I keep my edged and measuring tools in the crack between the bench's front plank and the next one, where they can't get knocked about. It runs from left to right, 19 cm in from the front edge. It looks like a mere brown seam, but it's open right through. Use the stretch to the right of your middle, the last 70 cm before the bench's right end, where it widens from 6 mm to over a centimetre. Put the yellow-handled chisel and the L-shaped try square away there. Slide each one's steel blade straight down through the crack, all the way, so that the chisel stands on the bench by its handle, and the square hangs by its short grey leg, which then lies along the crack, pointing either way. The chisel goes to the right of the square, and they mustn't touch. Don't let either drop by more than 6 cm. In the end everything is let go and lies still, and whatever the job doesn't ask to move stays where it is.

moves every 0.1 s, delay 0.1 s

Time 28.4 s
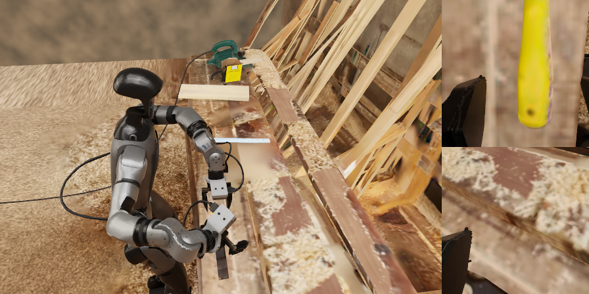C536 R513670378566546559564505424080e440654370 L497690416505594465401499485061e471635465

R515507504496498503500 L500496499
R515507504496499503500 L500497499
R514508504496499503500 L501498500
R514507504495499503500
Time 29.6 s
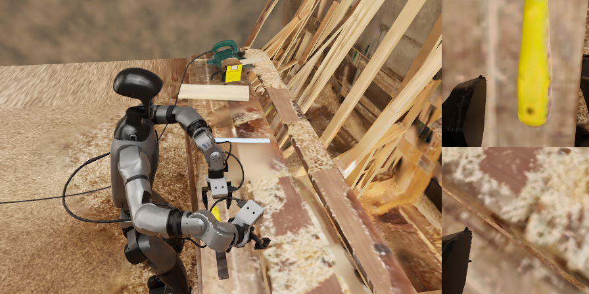C536 R527677384556561555569503427080e457652374 L497689416504593465401499485061e471634465

R509503502497499502500
R508503502497500502500
R507502502497499501500
R507500502
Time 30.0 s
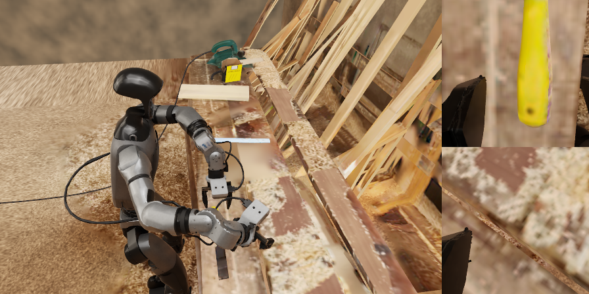C536 R530679384554565554569503428080e460651375 L497689416504593465401499485061e471634465

R506499502498499501500
R506498503
R506499503
R506499502499500500500
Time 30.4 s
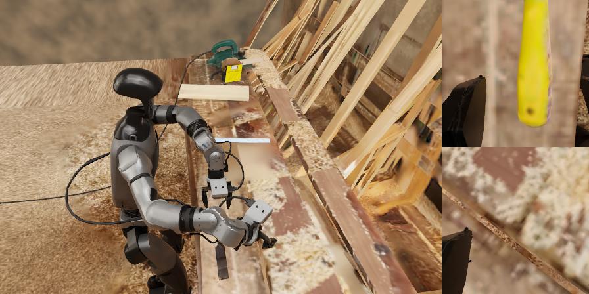C536 R531680385552567553570503428080e463651377 L497689416504593465401499485061e471634465

R506498502498499500500
R506497503
R506498503498499500500
R507498503
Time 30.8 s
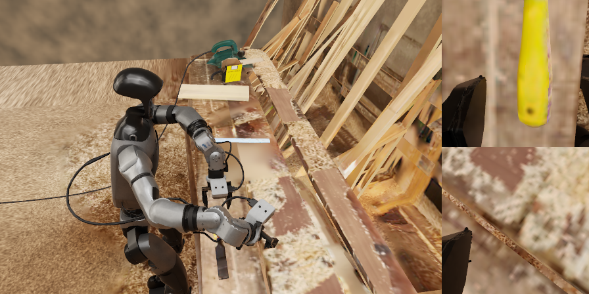C536 R532681386551568552570503428080e465651378 L497689416504593465401499485061e471634465

R507498503498499500500
R506498503
R506498503498499501500
R506497503
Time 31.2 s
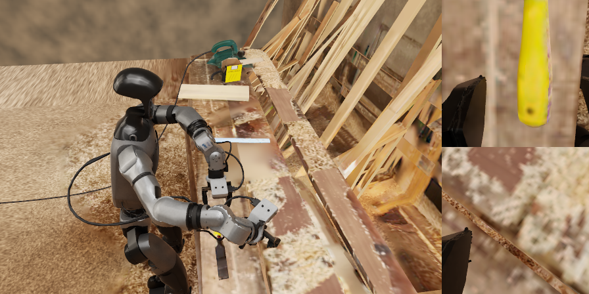C536 R534682386550570551570502429080e467651379 L497689416504593465401499485061e471634465

R504497502
R502497501
R503495502
R503495502
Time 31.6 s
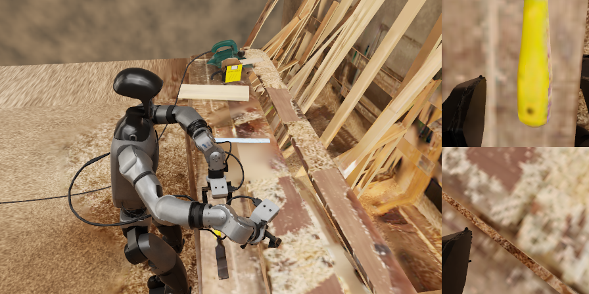C536 R534682386549571551570503429080e468651380 L497689416504593465401499485061e471634465

R503495502
R502496502
R501497501
R501498501
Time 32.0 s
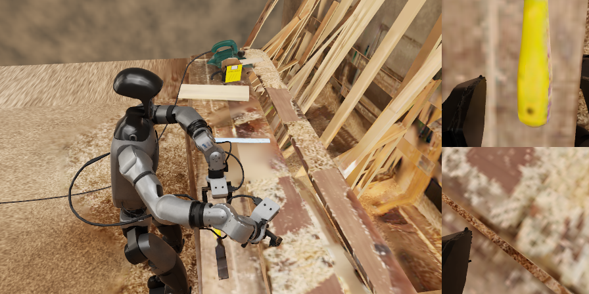C536 R535681387549571551570502429080e468650380 L497689416504593465401499485061e471634465

hold
hold
hold
hold
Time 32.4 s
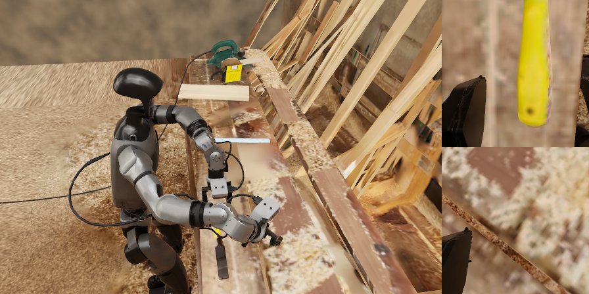C536 R535681387549571551570502429080e468650380 L497689416504593465401499485061e471634466

L501500503501500500500e500500501
L506502513504501499500e502499505
L512504528508502497500e505497512
L518507545513503495500e507496520
L520509560518503494500e508496526
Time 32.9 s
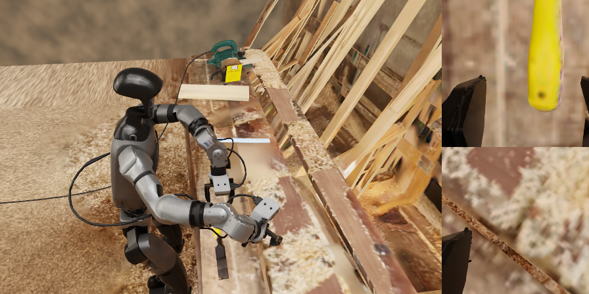C536 R535681387549571551570502429080e468650380 L500689422506595469401501485061e472633469

L520511573522504495500e508496531
L518511584525504495500e507496536
L513511592527504497500e505497540
L506510596528504499500e501498543
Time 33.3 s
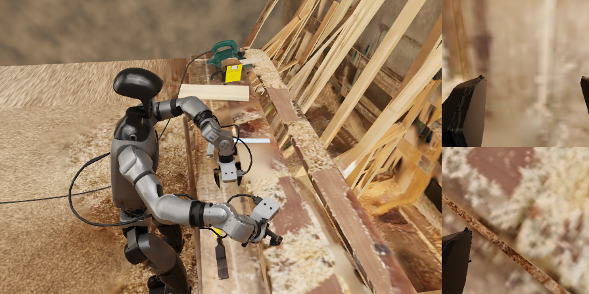C536 R535681387549571551570502429080e468650380 L507692449510599493401510489061e474631481

L498508596528504500500e498499543
L490506593526504502500e494499544
L481506586524504504500e490501543
L475505577522504506500e487502539
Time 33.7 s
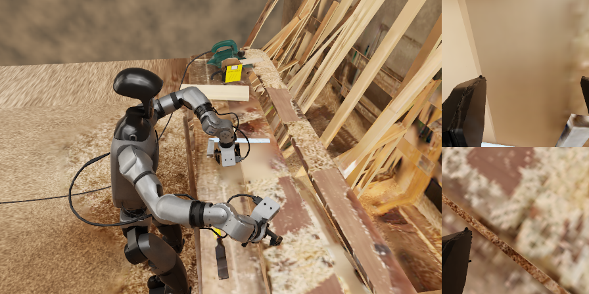C536 R535681387549571551570502429080e468650380 L504694487508596526401510493061e472630499

L471504566519504506500e485503535
L469503554515504506500e484503531
L470503542512504506500e484504527
L473504531509504506500e487504520
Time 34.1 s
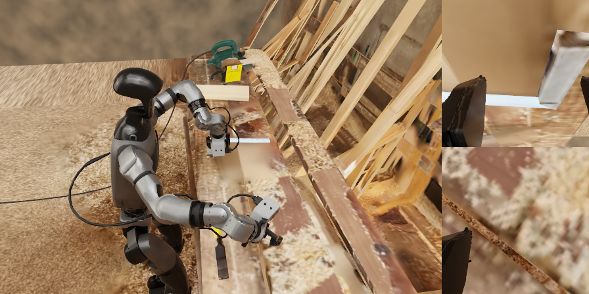C536 R535681387549571551570502429080e468650380 L494694507501591541400503496061e466631511

L479503521506504504500e490503514
L486502512504503503500e493502509
L493502504502502502500e498502503
L499501500
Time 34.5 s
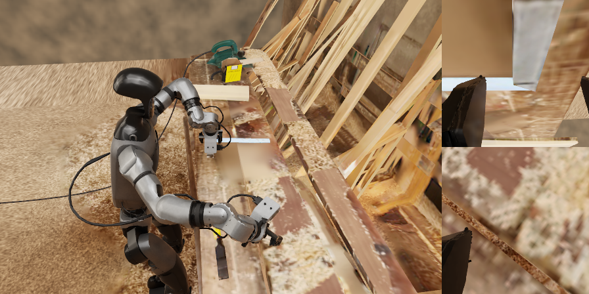C536 R535681387549571551570502429080e468650380 L487695514498588547400499498061e462631516

L499502500
L499502499
hold
hold
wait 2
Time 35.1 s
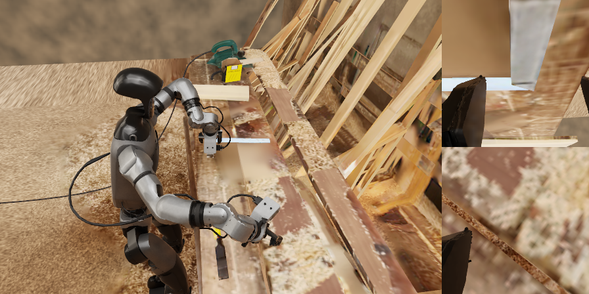C536 R535681387549571551570502429080e468650380 L487695515497588547400498498061e462632516

hold
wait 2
L500504501
L500507503500501500500
L501509504
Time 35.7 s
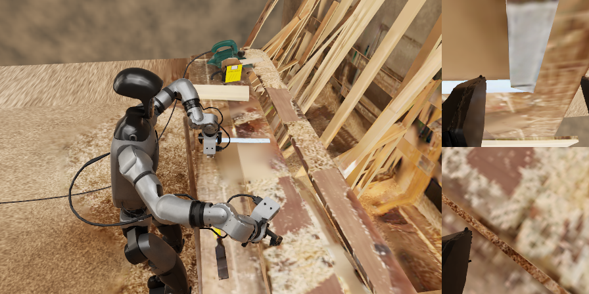C536 R535681387549571551570502429080e468650380 L487696514497588548400497499061e463632516

L501508504
L501508504
L501507504
L501506504500500499500
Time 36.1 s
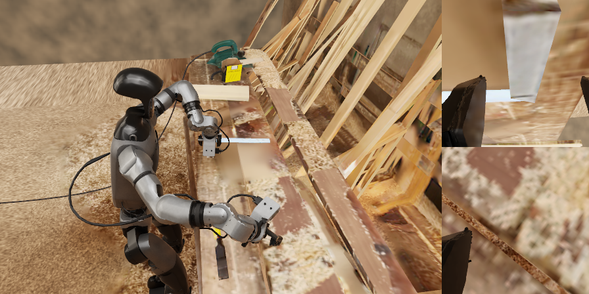C536 R535681387549571551570502429080e468650380 L486699515497588547400497500061e463634517

L502505504
L501505503
L501504504
L501504504
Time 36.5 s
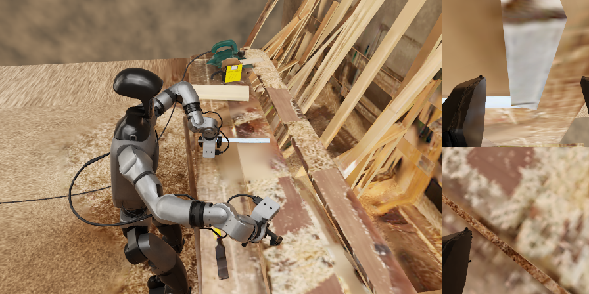C536 R535681387549571551570502429080e468650380 L487701516498588547400497501061e463636517

L501504504
L500504504
L501504504
L501504504
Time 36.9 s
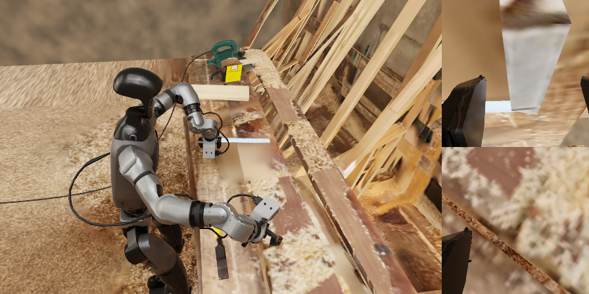C536 R535681387549571551570502429080e468650380 L487703517498588547400497501061e463637518

L501504504
L501504504
L501504504
L500503504
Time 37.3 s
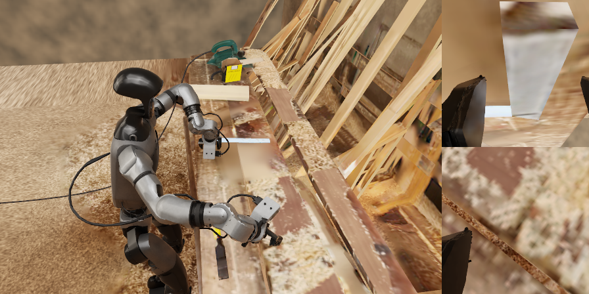C536 R535681387549571551570502429080e468650380 L487704517498588547400497501061e463638518

L500502503
L500501503
L500500502
L501500502
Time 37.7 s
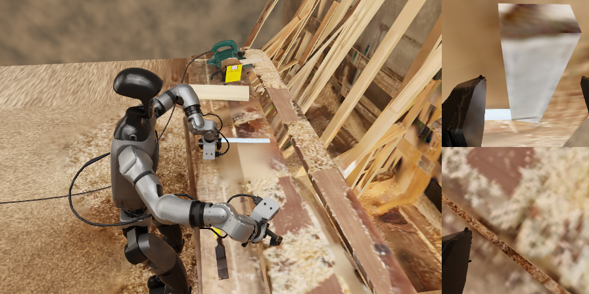C536 R535681387549571551570502429080e468650380 L487705518498588547400498501061e463638518

L500500502
L500500502
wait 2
L500500503
L500501504
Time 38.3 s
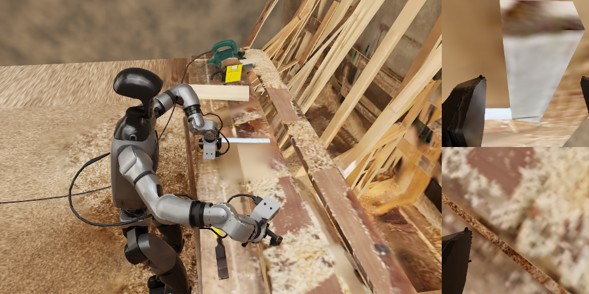C536 R535681387549571551570502429080e468650380 L487705518498588547400498500061e463638518

L500501505
L501501505
L500501505
L500501505
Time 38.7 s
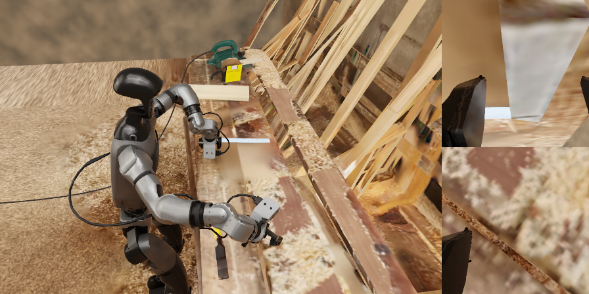C536 R535681387549571551570502429080e468650380 L487705520498588547400498500061e462638519

L500501504
L500501503
hold
hold
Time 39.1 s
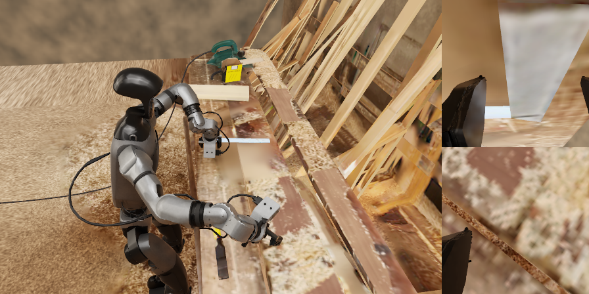C536 R535681387549571551570502429080e468650380 L487706521498588547400498500061e461638520

hold
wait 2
L500500500501500500460
L500500500500500500460
L500500500500500500460
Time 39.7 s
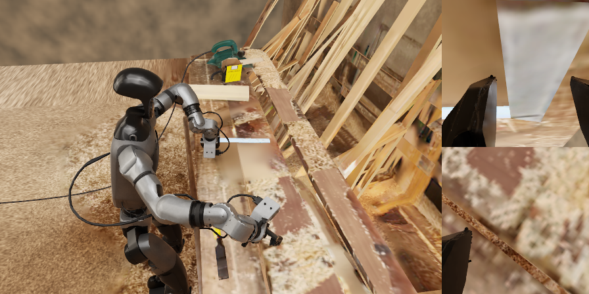C536 R535681387549571551570502429080e468650380 L487706521499588547400498500038e461638520

L499500499500500500472
L499500499500500500472
L499500499500500500472
L501494499500502500490
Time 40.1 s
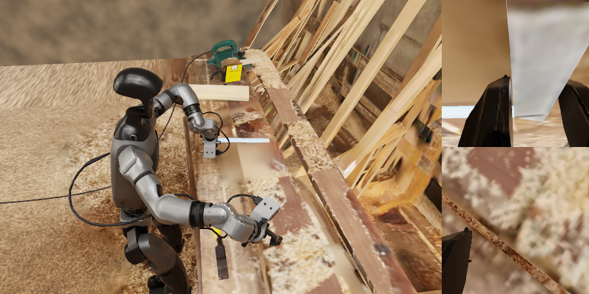C536 R535681387549571551570502429080e468650380 L487706521499588548400499500029e461638520

L502488498500504500490
L503485497500505500490
L505484496500508499490
L506484496500509499490
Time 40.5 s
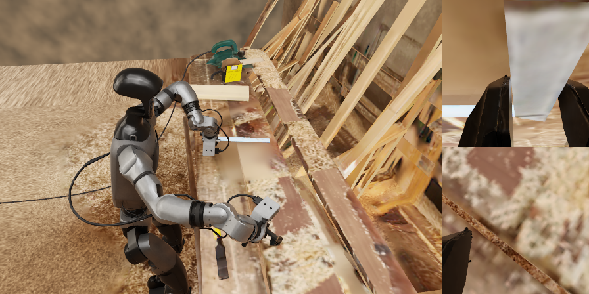C536 R535681387549571551570502429080e468650380 L487702520500588547400497504029e460635520

L506483496500511499490
L505485496500510499490
L507487494500514499490
L509488491501519499490
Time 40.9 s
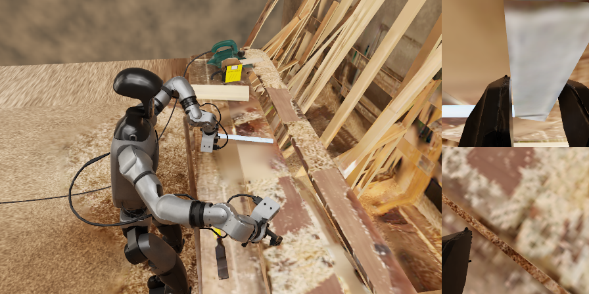C536 R535681387549571551570502429080e468650380 L488697519505588547401497515029e458631521

L511487489501522499490
L510487489500523499490
L510487489500523499490
L510487489500524499490
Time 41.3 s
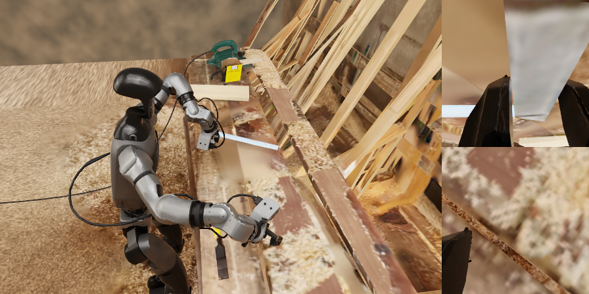C536 R535681387549571551570502429080e468650380 L491693516516588544408498538029e454628522

L510487488500524499490
L510487488500524499490
L509490489500520499490
L508491491501516499490
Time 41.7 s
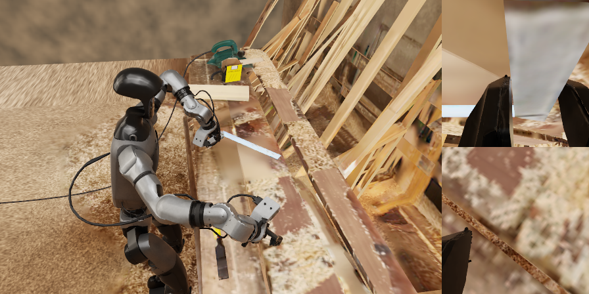C536 R535681387549571551570502429080e468650380 L493689513527589537421498562029e450626523

L507493496501508499490
L506495498500504498490
L505496499e499503502
L505496499
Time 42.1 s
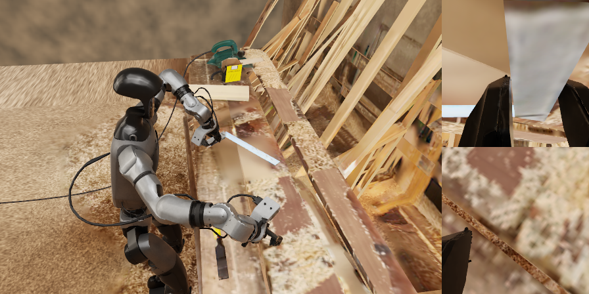C536 R535681387549571551570502429080e468650380 L494688512530589535428497569029e449626523

L505496498
L505495498
L504497499
L503497499
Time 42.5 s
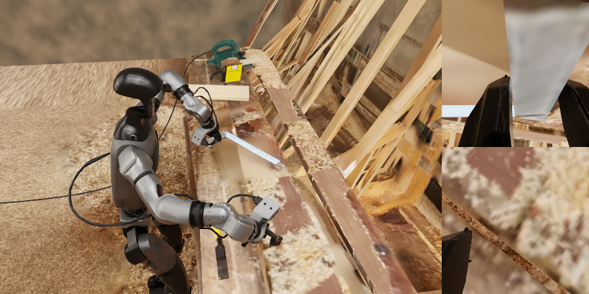C536 R535681387549571551570502429080e468650380 L495688511530589534428498569029e449626524

L502499500
hold
hold
hold
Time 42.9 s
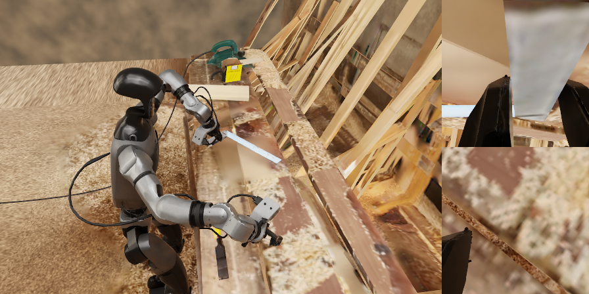C536 R535681387549571551570502429080e468650380 L496687511532588534428499570029e449626524

hold
L502499499501501500490e501500499
L508495497502505497490e503498498
L516489493505511494490e505496495
L525483486508518490490e507494493
L532477481512523488490e510492490
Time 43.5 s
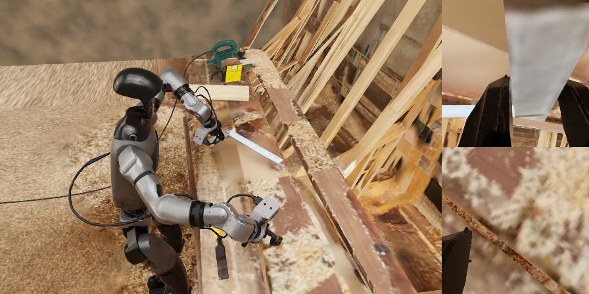C536 R535681387549571551570502429080e468650380 L499685510539586534434500575029e450625523

L537470474514528485490e511490488
L540463467517533482490e511488485
L539460461520536481490e511487483
L536458454523538481490e511487481
